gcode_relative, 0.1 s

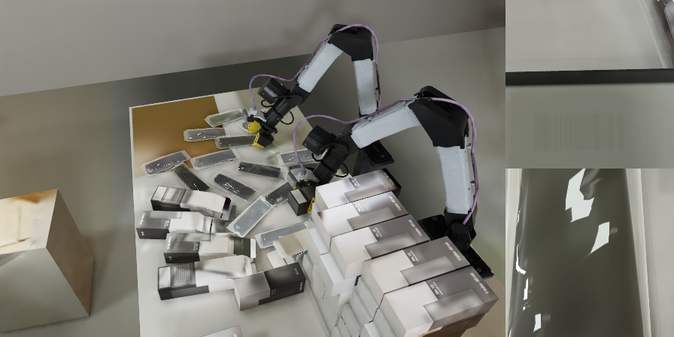R 386 -383 13, 66 -4 -75, -6 -100 -1, 73. L 331 -35 24, 53 8 -84, 11 -99 -2, 82. Camera 698 656 859, -21 -71 -68, -96 28 0

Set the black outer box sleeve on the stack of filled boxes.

T1 G91 G1 X0.0 Y0.0 Z0.0 A0.0 B0.0 C0.0 S72.2
T2 G91 G1 X0.0 Y0.6 Z0.0 A0.0 B0.0 C0.0 S81.2
